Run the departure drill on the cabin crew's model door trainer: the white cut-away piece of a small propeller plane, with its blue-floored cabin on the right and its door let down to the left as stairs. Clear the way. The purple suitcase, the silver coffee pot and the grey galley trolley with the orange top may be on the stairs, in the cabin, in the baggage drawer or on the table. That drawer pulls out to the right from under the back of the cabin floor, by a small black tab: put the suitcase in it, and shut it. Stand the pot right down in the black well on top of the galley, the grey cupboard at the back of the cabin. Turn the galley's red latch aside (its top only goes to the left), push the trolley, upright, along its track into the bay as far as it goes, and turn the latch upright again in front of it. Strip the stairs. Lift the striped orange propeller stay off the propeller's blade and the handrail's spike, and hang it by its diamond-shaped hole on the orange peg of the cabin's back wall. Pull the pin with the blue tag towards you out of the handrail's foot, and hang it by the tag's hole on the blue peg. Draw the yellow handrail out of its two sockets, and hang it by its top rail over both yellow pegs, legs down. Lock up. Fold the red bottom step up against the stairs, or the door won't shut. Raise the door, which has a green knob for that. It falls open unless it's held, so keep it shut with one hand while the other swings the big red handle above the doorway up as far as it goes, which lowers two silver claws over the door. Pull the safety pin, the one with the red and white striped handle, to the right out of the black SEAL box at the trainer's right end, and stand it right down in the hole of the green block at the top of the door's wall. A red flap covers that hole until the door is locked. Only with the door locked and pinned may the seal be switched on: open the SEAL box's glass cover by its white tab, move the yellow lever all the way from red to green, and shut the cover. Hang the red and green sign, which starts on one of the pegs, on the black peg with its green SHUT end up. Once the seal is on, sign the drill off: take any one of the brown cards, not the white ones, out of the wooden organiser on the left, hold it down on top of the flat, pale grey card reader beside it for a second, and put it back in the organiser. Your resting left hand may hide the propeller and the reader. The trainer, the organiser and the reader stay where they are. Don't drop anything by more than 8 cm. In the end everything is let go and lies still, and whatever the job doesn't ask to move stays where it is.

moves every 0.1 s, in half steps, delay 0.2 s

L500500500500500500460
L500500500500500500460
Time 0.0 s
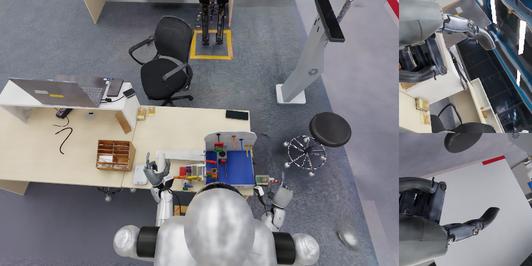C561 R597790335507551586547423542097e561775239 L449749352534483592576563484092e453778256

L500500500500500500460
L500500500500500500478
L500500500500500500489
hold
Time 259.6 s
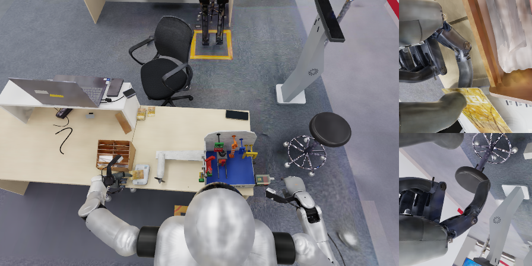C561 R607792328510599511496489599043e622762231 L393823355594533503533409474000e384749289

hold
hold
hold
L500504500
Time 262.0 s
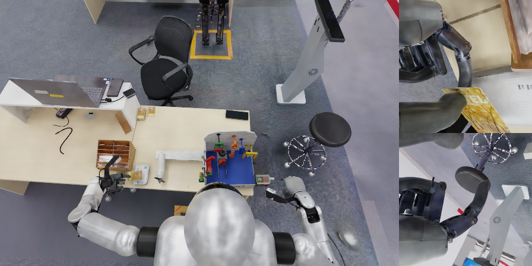C561 R607792328510599511496489599043e622762231 L391812349594535504535412468000e374738280

L464434412514502512500
L475462446507502507500
L489492476
hold
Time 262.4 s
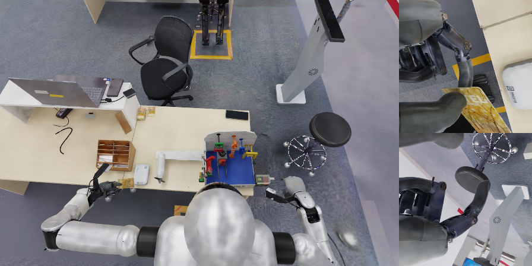C561 R607792328510599511496489599044e622762231 L385801334591541507540418459000e366722270

hold
hold
L502500502e500500500
L501500504502502502500e500502500
L501502508505504507500e500506500
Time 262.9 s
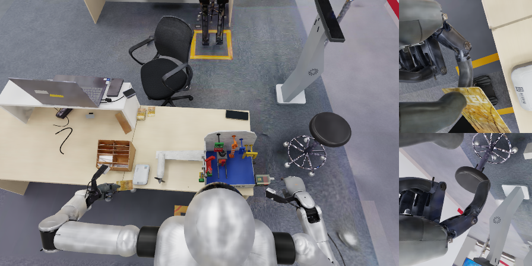C561 R607792328510599511496489599044e622762231 L385801334591541506539418459000e366720270

L500506512509508511500e502510500
L502508514510510512500e502514500
L499506520514510514500e504516501
L499506524518512519500e504518501
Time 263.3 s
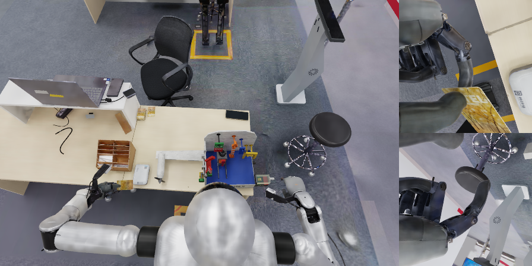C561 R607792328510599511496489599044e622762231 L385802335589546504542422453000e366721270

L498508526519514521500e504522499
L498506530521516523500e506524499
L498504532523516525500e506526499
L497502534525516526500e506526497
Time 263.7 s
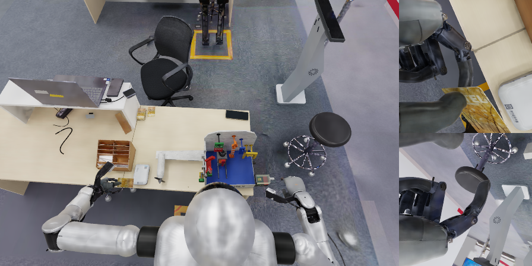C561 R607792328510599511496489599044e622762231 L384803342579561502548440437000e367726270

L495498536529516526500e508528497
L493496537530516528500e509528495
L493492537530514530500e509530495
L495488538532514531500e511530493
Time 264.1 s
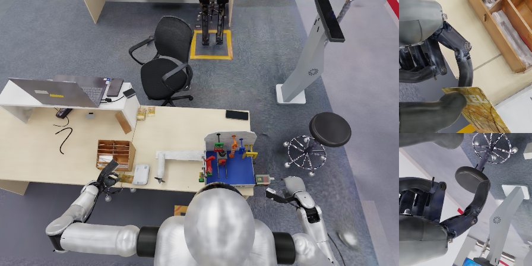C561 R607792328510599511496489599044e622762231 L382803349565576507550465421000e368731269

L493486535534516531500e511530493
L492484531532516533500e511532491
L492482529532514533500e512530490
L492480527532514533500e514530490
